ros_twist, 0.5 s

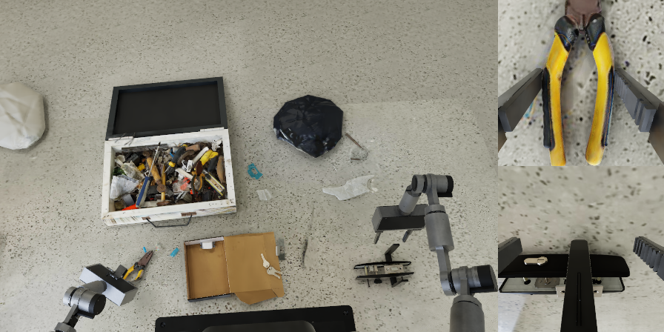R 407 -474 78, -23 1 -97, 1 -100 -1, 91. L 349 410 15, 36 -25 -90, -56 -83 1, 56. Camera 15 8 1428, 46 -1 -89, -5 -100 -1

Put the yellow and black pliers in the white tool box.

right_twist: {linear: {x: 0.000, y: 0.000, z: 0.000}, angular: {x: 0.00, y: 0.00, z: 0.00}}
right_gripper: {position: 0.092}
left_twist: {linear: {x: -0.006, y: -0.005, z: 0.041}, angular: {x: 0.00, y: 0.00, z: 0.00}}
left_gripper: {position: 0.015}
